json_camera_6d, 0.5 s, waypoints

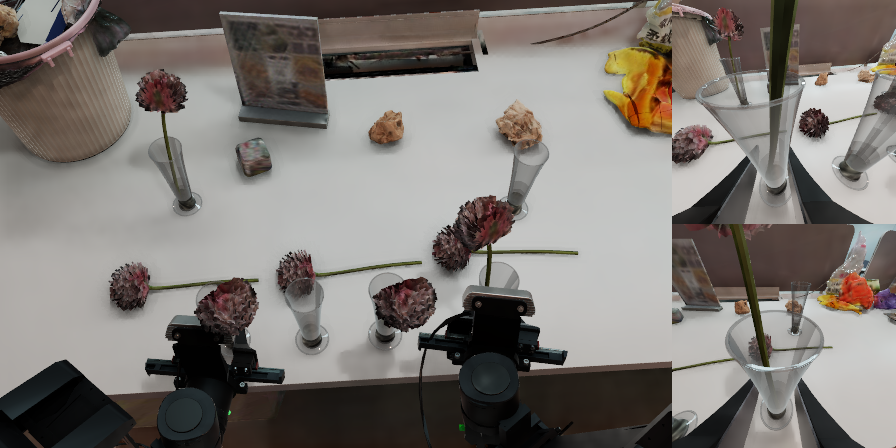R 197 98 835, 16 -69 70, 99 10 -12, 36. L -142 126 855, 9 -74 67, 100 6 -7, 32. Camera 849, -4 -53 -84
{"right": {"position": [0.197, 0.098, 0.835], "rotation": [-0.012, -0.715, -0.699, 0.987, 0.104, -0.123], "gripper": 0.036}, "left": {"position": [-0.142, 0.126, 0.855], "rotation": [-0.011, -0.674, -0.739, 0.996, 0.062, -0.071], "gripper": 0.032}}

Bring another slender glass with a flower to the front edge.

{"right": {"position": [0.198, 0.110, 0.851], "rotation": [-0.020, -0.735, -0.678, 0.986, 0.096, -0.133], "gripper": 0.024}, "left": {"position": [-0.144, 0.136, 0.868], "rotation": [-0.007, -0.695, -0.719, 0.996, 0.056, -0.063], "gripper": 0.021}}
